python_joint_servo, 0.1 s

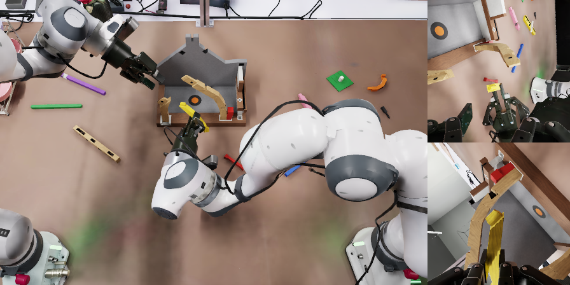R joints 60 41 21 -99 -91 90 -95, 385 43 184, 95 -20 -23, -6 62 -78, 16. L joints -12 6 -11 -120 -57 114 29, 449 154 285, -27 -74 -62, -22 -58 78, 60. Camera -188 0 1147, 45 -2 -89, -1 -100 1
right.servo_j([1.053, 0.719, 0.359, -1.735, -1.597, 1.579, -1.665])
right.gripper.move(0.016)
left.servo_j([-0.207, 0.106, -0.187, -2.098, -0.994, 1.987, 0.512])
left.gripper.move(0.060)

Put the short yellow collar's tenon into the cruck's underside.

right.servo_j([1.053, 0.715, 0.323, -1.810, -1.739, 1.646, -1.795])
right.gripper.move(0.000)
